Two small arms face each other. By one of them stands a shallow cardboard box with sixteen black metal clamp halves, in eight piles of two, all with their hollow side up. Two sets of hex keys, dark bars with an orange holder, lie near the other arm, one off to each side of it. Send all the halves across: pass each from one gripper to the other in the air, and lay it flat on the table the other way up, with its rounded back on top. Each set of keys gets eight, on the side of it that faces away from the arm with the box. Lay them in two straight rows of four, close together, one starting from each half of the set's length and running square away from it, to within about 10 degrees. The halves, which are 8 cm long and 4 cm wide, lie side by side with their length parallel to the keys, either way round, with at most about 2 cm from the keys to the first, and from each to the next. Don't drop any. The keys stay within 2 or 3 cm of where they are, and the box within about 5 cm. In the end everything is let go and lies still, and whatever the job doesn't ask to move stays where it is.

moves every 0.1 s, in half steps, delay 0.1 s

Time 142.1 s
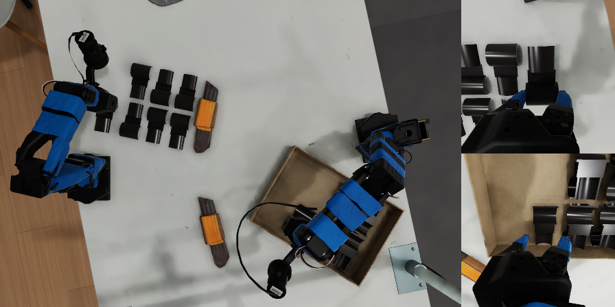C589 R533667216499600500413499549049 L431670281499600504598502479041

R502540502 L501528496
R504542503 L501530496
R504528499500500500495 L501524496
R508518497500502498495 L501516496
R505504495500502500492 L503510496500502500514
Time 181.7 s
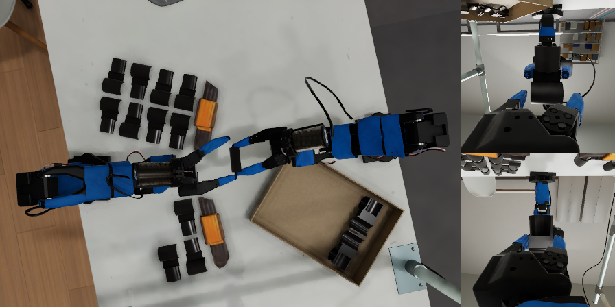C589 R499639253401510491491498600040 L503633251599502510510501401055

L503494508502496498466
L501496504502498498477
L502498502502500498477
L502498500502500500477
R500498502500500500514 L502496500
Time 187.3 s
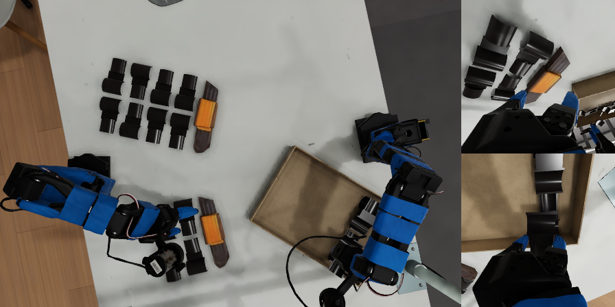C589 R553661201492598484419503558040 L480659220558578476439522424052

R376458548443542542490 L555468579457440435500
R369456566443546554490 L547472582461444436500
R369454592448552565490 L535476578468454443500
R375452609457554573490 L525480574475462448500
R391452623469554576490 L519478561480470455500
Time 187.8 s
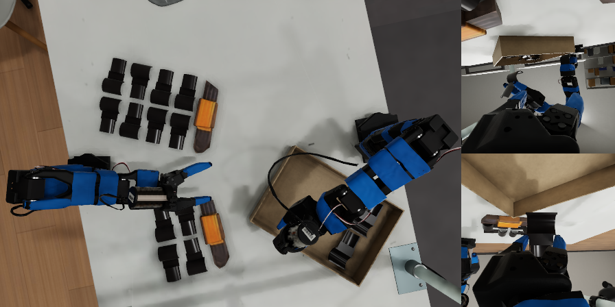C589 R520651217439565455446507584040 L493649240598521497494510401057

R406454630478554578490 L515480551485478463500
R431458623488550569490 L510488530491488478500
R451468614496544556490 L504494515496494489500
R469480584502532541490 L501498508499496496500
R480486566504524529490 L499500506
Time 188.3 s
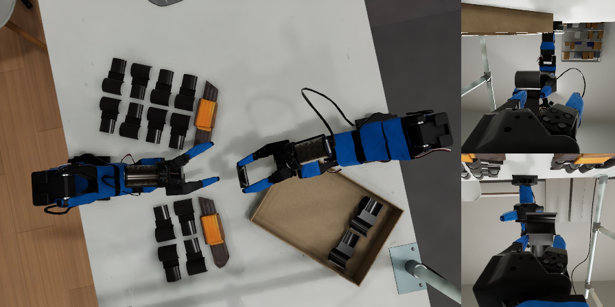C589 R502640245403511480480502598040 L495646249600500509509501400057

R491492533504512515490 L497502504
R496494514503506507490 L497502504
R499494504 L499500504
R499492504 L499502504
R499494504
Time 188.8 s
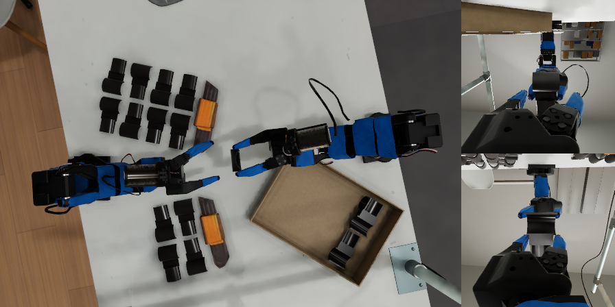C589 R500639252400501490490500600040 L495646249600500509509501400057

R499494504
R500494502
R500496502
R500496502
hold
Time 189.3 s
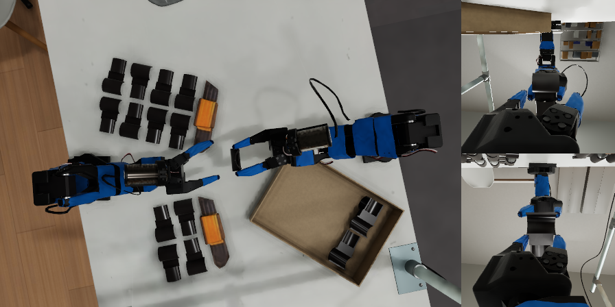C589 R500639253400500490490498600040 L495646249600500510510501400057

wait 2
L506500501
L514498500500500498500
L526498502
L536500503
L536498503
L532500505
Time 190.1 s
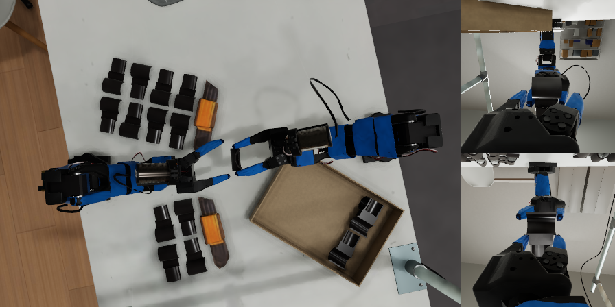C589 R500639253400500491491498600040 L500646250599498510510501400057

L519500509500498500481
L508500511500496500481
L503500508500496500467
L502500502500500502477
L502500502500500502477
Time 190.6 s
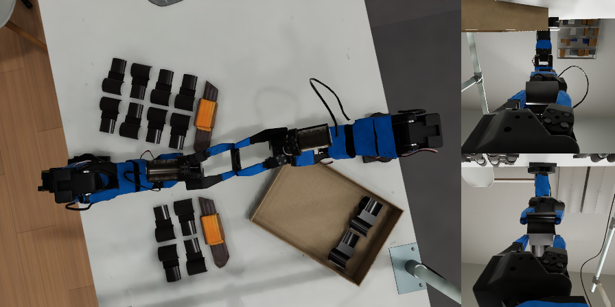C589 R500639253400500491491498600040 L504646252599497512512501401041

L502500500500500500477
R500500502500500500514 L502500500
R500500502500502500510 L502498500
R502500502500502500508 L500496500500500498490
R506506503 L498486500499500492490
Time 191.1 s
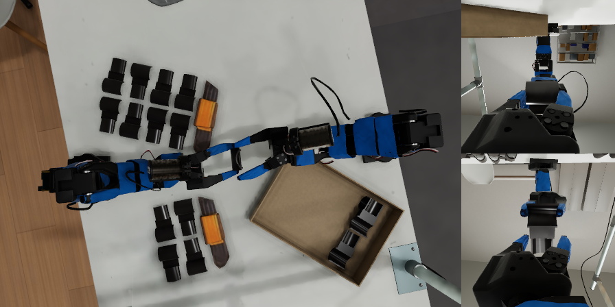C589 R500638253400498491491498600049 L504648252599501512512501401041

R519512493499496490500 L487488490503502496490
R529522482499492482500 L476494482504506503490
R534530450499480467500 L465502463508514517490
R538530423500468456500 L458512441511524532490
R554534397506456442500 L448516426516534543490
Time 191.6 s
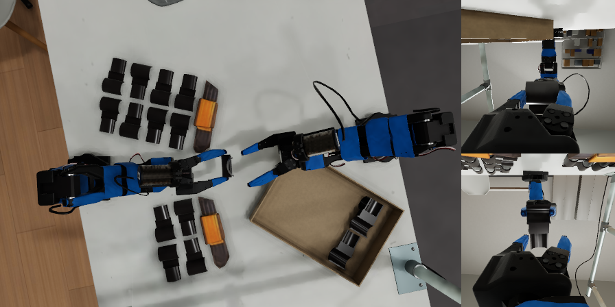C589 R504639250401508486486498599049 L499648249599506508508502400041

R566542382512450431500 L442522417521540552490
R587544377523444425500 L425530416528550559490
R607554378534442418500 L413532418535558562490
R623556395546444424500 L403534431541562563490
R630552410557446432500 L402528441542566559490
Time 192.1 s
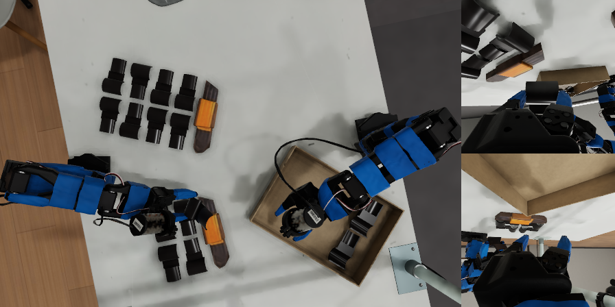C589 R526652218447573457441504581049 L478659226572566477457517412041

R627546434559450444500 L405524460545566553490
R622544453561456456500 L405528474547566553490
R597536472553466469500 L417526488544560545490
R581530484545472480500 L428520495539556536490
R550520493528484488500 L447516502530544527490
